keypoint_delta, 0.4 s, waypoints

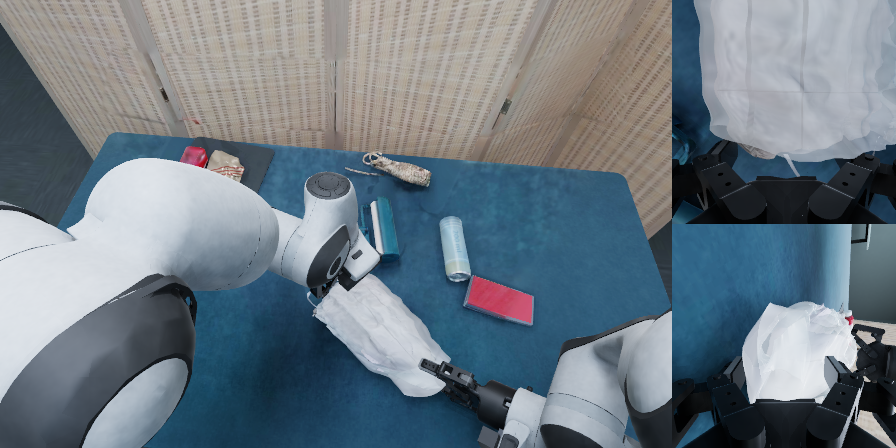R 184 800 144, -76 44 48, -37 -90 23, 70. L 11 803 338, 7 99 -8, -73 0 -68, 85. Camera 853, 0 85 52, 100 0 0

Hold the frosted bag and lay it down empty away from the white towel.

R500500500485464509515536491 L500497501530499526472500471
